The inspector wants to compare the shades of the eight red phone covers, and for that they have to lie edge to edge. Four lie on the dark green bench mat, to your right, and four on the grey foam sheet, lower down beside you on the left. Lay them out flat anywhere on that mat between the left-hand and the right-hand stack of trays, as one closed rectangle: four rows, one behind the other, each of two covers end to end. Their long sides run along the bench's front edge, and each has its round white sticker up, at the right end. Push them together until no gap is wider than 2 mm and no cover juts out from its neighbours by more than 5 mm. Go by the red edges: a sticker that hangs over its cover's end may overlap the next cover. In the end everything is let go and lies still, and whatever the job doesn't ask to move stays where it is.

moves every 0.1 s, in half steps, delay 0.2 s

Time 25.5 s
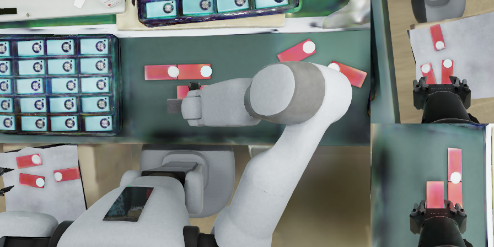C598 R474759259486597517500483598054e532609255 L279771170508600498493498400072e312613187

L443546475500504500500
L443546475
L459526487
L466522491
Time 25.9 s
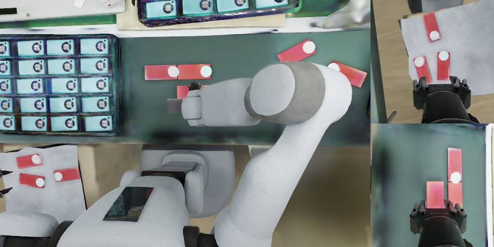C598 R474759259486597517500483598054e532609255 L269781165508600498492499400072e310625182

L470530491
L474534489
L478518498
L482514503502502501500
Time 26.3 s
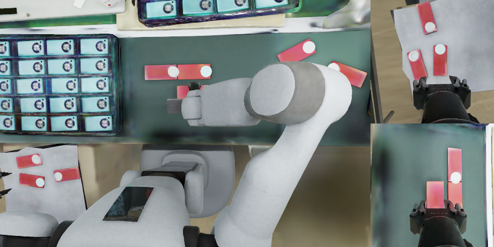C598 R474759259486597517500483598054e532609255 L264786162508600498491498400072e309634179

L489520503
L493522500
L490516501
L492512502
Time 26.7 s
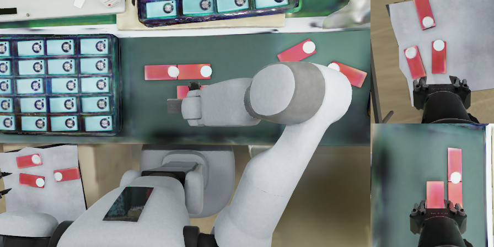C598 R474759259486597517500483598054e532609255 L262790162508600498491499400072e309639177

L495512501
L496510502
L496510502
L496510502502502501500
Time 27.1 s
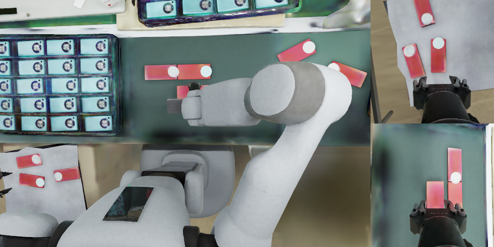C598 R474759259486597517500483598054e532609255 L260792161507600498491499400072e310642176

L496510502
L497506501
hold
hold
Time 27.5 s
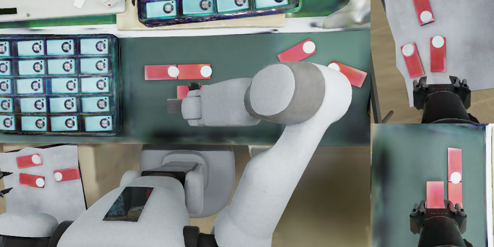C598 R474759259486597517500483598054e532609255 L259793161507600498490499401072e310644175

L502502504
L502502504
hold
hold
hold
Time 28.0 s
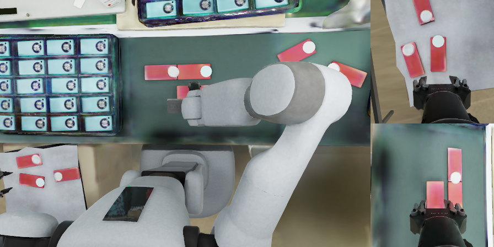C598 R474759259486597517500483598054e532609255 L259793161507600499490499401072e310644175

hold
R502512520 L524508496
R504524540 L547516491
R504526535501500498507 L566522484499502497500
R501520517 L568522481
R498512503500500500514e508516502 L560522485
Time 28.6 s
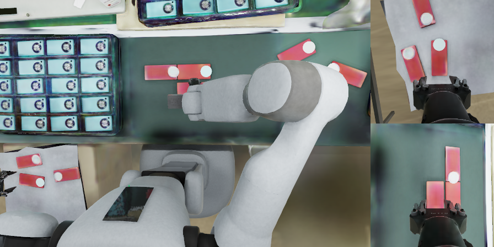C598 R475762264486598517500483598054e531610255 L266796161506600499489500401072e310643175

R498504503500500500507e512512500 L557522488
R500502504 L538518491
R500502507 L524514491
R501504510 L508508495499500502460
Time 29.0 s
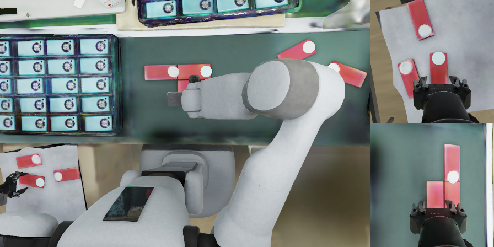C598 R474763265486598517500483599062e531613256 L276800159507600499488500401072e310642176

R501502514 L504506498499500502460
R502500513 L502502501500500500460
R501500510 L502502501500500500460
R500500507 L503472502500498500460
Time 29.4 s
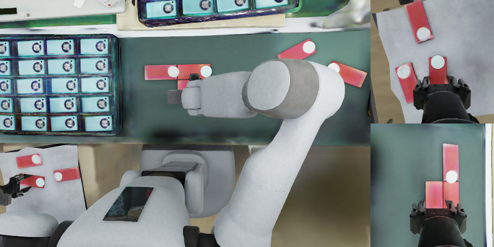C598 R474764266487598517500483599062e531613256 L277801158507600498488499401055e310642176

R499500506 L504442505500498500460
R500500504 L501444498
R501498503 L515448498
R500494500 L524440503
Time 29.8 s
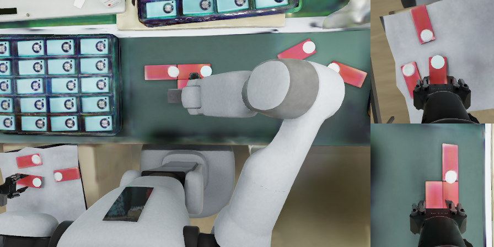C598 R474764266486598517500483599062e531613256 L277793160506600499489499401055e309634179

R499492497 L519428507499498497490
R501494498 L519454500
R514470504 L531442507
R525444508 L545418523497498498490
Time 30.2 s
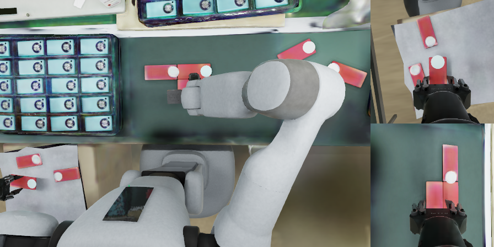C598 R474763266486598517499483599062e532611255 L280783162507600499489500401055e310623183

R535450516500496500511 L546418528e527416556
R540470515499494497511 L555440524e525438548
R544482515498496496508 L555448522498500496490
R528488512 L533466515
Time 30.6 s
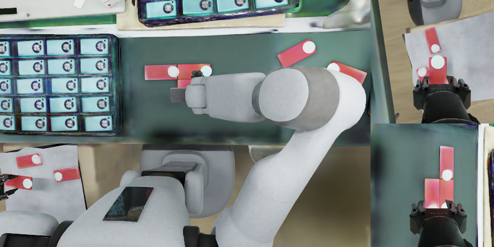C598 R480755268487598515497484599070e535604252 L288767167508600498490498401055e314609191

R538490518501496498500 L533468518498498499490
R553490521498494499500 L544460524
R547492519 L534468525
R549496523499496497500 L540474522
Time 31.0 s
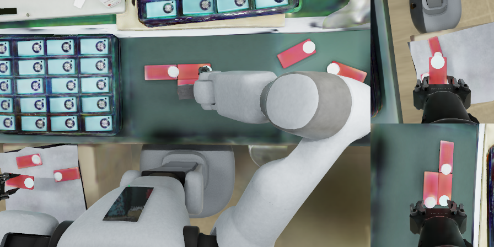C598 R487752269487598513493486599072e538599249 L294759172508600497491497400055e319600196

R557498521499492497500 L544466527498500499490
R575496531499494497500 L551460536
R573498530497494498500 L556464534498498499490
R574498533499494497500e535500481 L558468535
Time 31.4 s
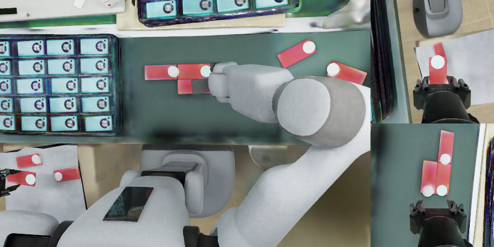C598 R497752273487599511488488599072e542597246 L302753178509600496490497401055e324591200

R572498532499494497500e538504481 L559468538
R570498527498496499500 L560470536498500499490
R571496529498496499500 L560472536
R573496530499494497500 L560474536
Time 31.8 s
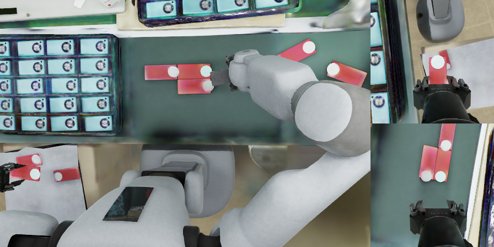C598 R509752277488599508483490598072e546596243 L312747184509600495491496400055e330583202

R575496531499494497500 L560474536
R574496529499494497500 L561476537498500499490
R574496529499494497500e531512484 L563478536
R572496528498494499500e533514485 L561480537
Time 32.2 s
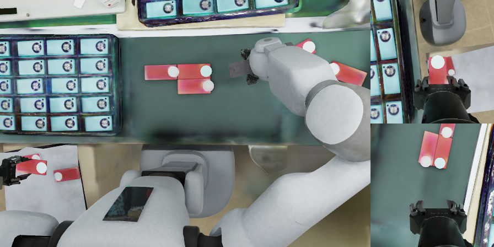C598 R522751282489599506478492597072e550597241 L323741192509599494492495400055e337576205

R569498528498496499500 L563480536
R573498526499494497500 L561482537
R574498524498494499500 L561482537497500501490
R576498521498494499500 L561484537
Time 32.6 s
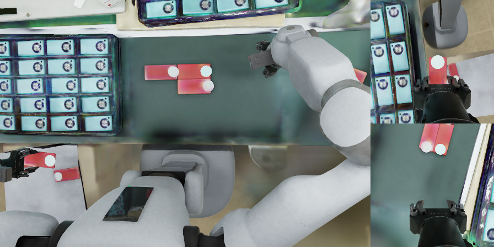C598 R535750287489599504473493596072e554598239 L334737200509599494492495400055e343571206

R578498522499494497500 L563484536
R576496521498494496500e525522490 L562486533
R576498521498494496500e526526492 L561488537e511488493
R572498525498494499500 L561488537e507492493
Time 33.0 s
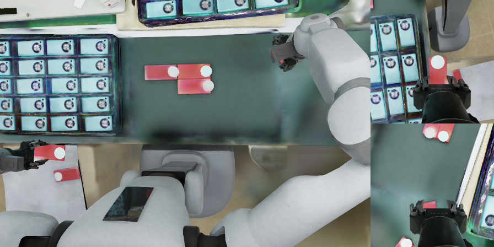C598 R551749291490600501467496594072e557602238 L348734208508599493492494401055e349567207

R574500521499492497500 L561488537
R576504521498492496500 L561490537
R577508516498494496500 L561492535
R571512518499494495500 L562494533502500501490
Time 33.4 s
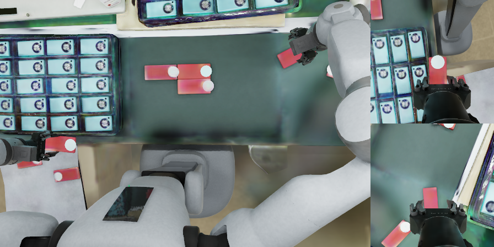C598 R564749295491600499461497592072e560607238 L360731217508599493492494400055e351565207

R563516515498494496500e517542499 L561494535e498506508
R546520509498494496500e517542499 L562496533e494510510
R533520508 L561496535
R518518504 L561498535502500501490
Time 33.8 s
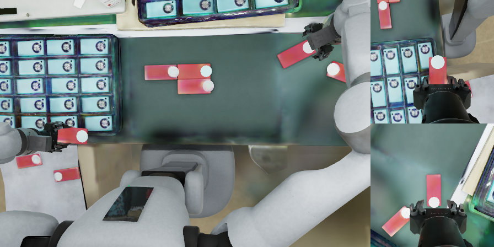C598 R575751297493600497457500590072e562613239 L370730223508600494493495400055e352566209

R515518502498498499500 L559498538
R510516499 L560500536
R504512500e510516495 L559500538502500501490e499520532
R503506499e515512491 L559502538e498524534
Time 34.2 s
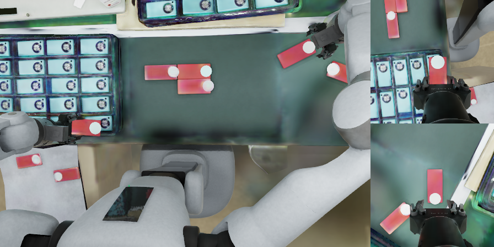C598 R578755298494600496456501590072e563618240 L385730232508600495493496400055e353569215

R503504499 L563502536503500499490
R505502499 L559504538
R505502499 L559506538504500500490
R504500498 L559508541
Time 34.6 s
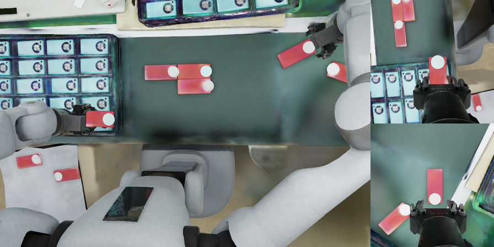C598 R578756299494600496456500590072e564619239 L397730239508600497494497400055e355572222

R504500498 L560510536504500500490
Re513504489 L559512538506498501490
Re513506489 L559514534e562508545
L561516535504500500490e567508543
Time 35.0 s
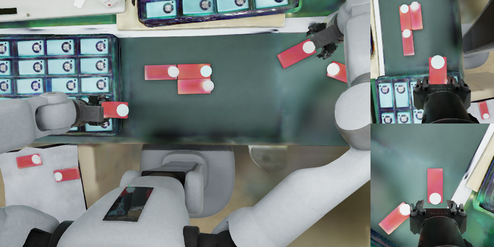C598 R578756298494600496455501590072e564620239 L408731246507600500495501400055e361575230

L560518539507500500490
L557524533506498501490
L557528533504498500490
L555534529505498499490
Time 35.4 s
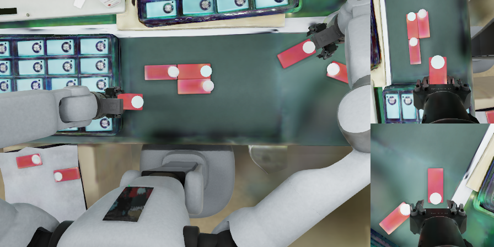C598 R578756298494600496456501590072e565620238 L421735254507600505496505400055e374579239

L553540528507498500490
Re513506489 L548550517506498501490
Re513506489 L546554516507498500490
L534556509507496500490
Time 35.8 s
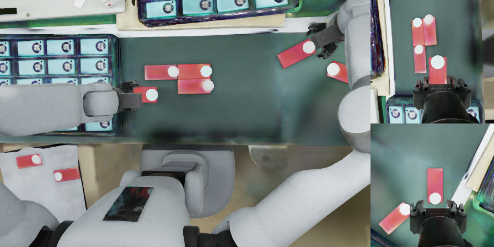C598 R579756298495600496455501589072e566621238 L432742259507599509497510400055e382587248

L525550506
L518542501503498499490e503554525
L511524505e492538516
L508522498
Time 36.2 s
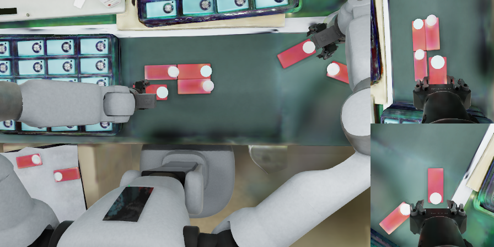C598 R578756298494600496456501590072e567621237 L437751261507599513499513401055e388596253

L508522502502500501490
Re511506490 L507524500
Re511506490 L505518499503500499490
L504516500e493524507
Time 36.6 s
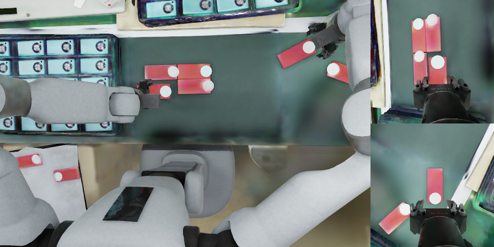C598 R579756298494600496455501589072e567621236 L439756261507599515499515401055e387602256

L503514495e493524507
L504512498
L504512500502498501490
L502512501
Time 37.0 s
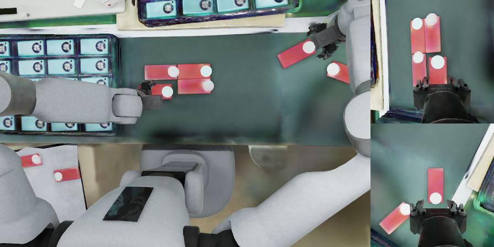C598 R578756298494600496456501590072e568622236 L440758261508598516500516401055e387605257

L502510497
L500506500
Re509504494 L499504497
Re507504493 L499504497
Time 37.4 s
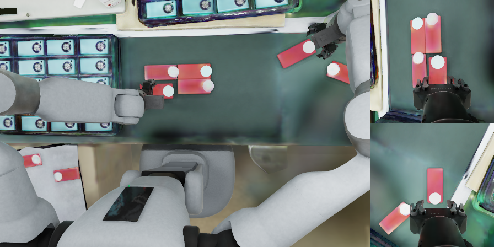C598 R578756299494600496456501590072e568622236 L441760262507598517500517401055e388607258

L499504497
L499502497
hold
hold
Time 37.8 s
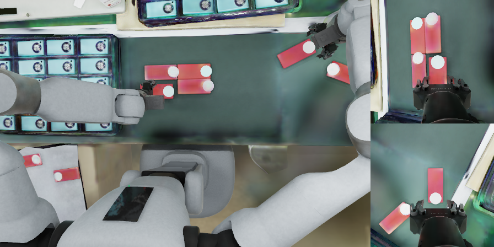C598 R578756298494600496456501590072e569623235 L441760261507598516500516401055e389608258

R477516491 L510512511
R458534481 L519522523
R446536474 L516522519500500500506
R450530474 L509516512
R465520484 L505508503500500500514e491516504
R478516489 L502502504500500500507e487512502
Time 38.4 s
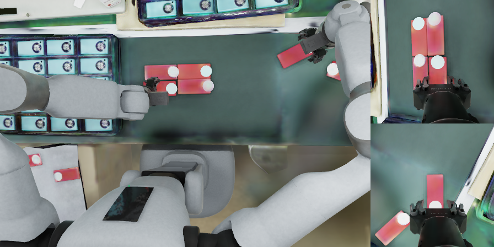C598 R570762295494600497456500590072e569623235 L444764264507598516501516401055e391611259

R491510495500498500460 L501500505
R495508497500498500460 L501502505
R498504499500500500460 L500502507
R498504499500500500460 L501500510
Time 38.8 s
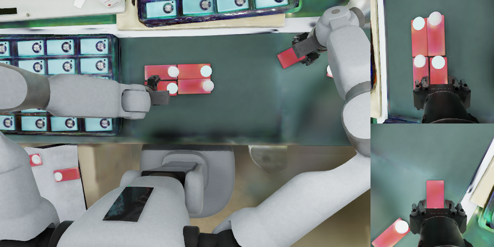C598 R568764294494600496456500590055e568623235 L444764265507598516501516401063e390613259

R485478493500502500460 L501500510
R473454491498506499460 L499500509
R455446489498516499490 L500500504
R445454487497524498490e511470481
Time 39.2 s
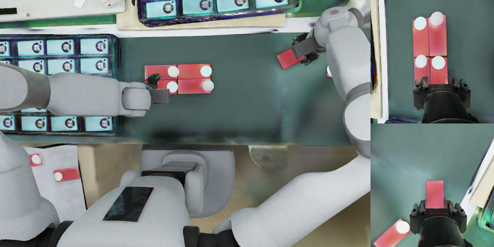C598 R566760292495600496458502591055e569621234 L444764266507598516501516401063e390613260

R434466478496526500490e509480485 L499496497
R429472482496526502490 L499492495
R433478480496524502490 L489464491
R438482483496522502490 L482438491499500497500
